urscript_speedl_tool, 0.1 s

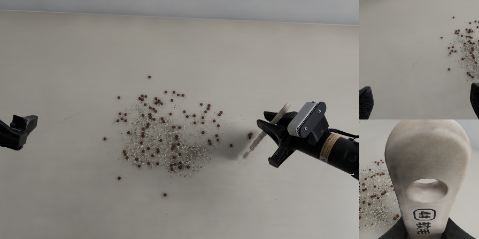R 183 681 333, -70 39 60, 64 -1 76, 19. L -305 548 283, 17 76 63, 95 5 -32, 98. Camera 835, 0 90 44, 100 0 0

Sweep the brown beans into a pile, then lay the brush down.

speedl(in_tool([0.000, 0.000, 0.000, 0.00, 0.00, 0.00]), a=5) # right
rq_move(255) # right
speedl(in_tool([-0.002, 0.033, -0.026, -0.10, 0.04, 0.05]), a=5) # left
rq_move(2) # left
